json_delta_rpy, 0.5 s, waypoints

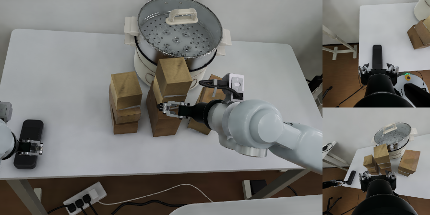R 438 17 232, 58 34 -74, 12 -93 -34, 83. L 402 421 71, 34 -2 -94, -7 -100 0, 83. Camera 8 202 915, 52 -19 -83, -11 -98 16

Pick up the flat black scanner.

{"right": {"position": {"x": 0.4, "y": -1.0, "z": -0.3}, "rotation": {"roll": -0.2, "pitch": -0.1, "yaw": 0.0}}, "left": {"position": {"x": 20.9, "y": -0.8, "z": -56.3}, "rotation": {"roll": -0.1, "pitch": 0.0, "yaw": 0.0}}}
